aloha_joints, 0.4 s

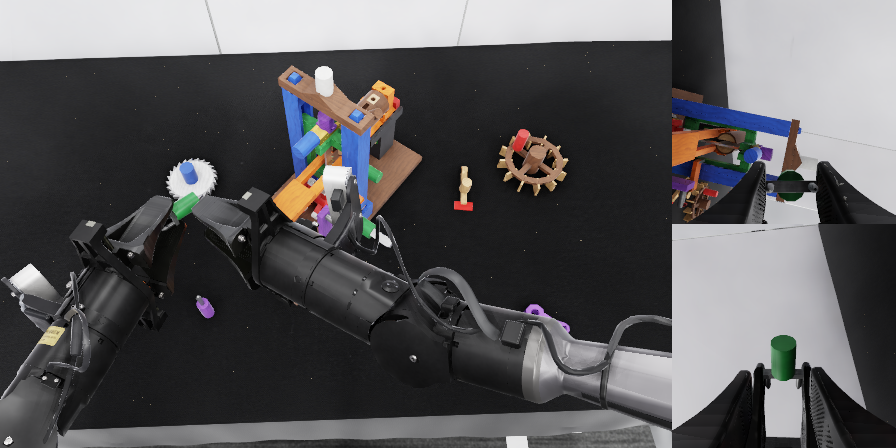R joints 61 90 -59 29 -18 68, 252 109 247, 57 80 -19, -19 -9 -98, 30. L joints -55 48 -25 -75 -34 -30, 258 162 240, 92 -36 -16, 20 9 98, 27. Camera 2 -3 704, 47 0 -88, -4 -100 -2
[-0.956, 0.834, -0.435, -1.315, -0.594, -0.527, 0.27, 1.069, 1.563, -1.023, 0.503, -0.308, 1.187, 0.30]

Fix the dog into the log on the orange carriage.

[-0.956, 0.834, -0.435, -1.315, -0.594, -0.527, 0.00, 1.059, 1.585, -1.042, 0.475, -0.307, 1.209, 0.29]
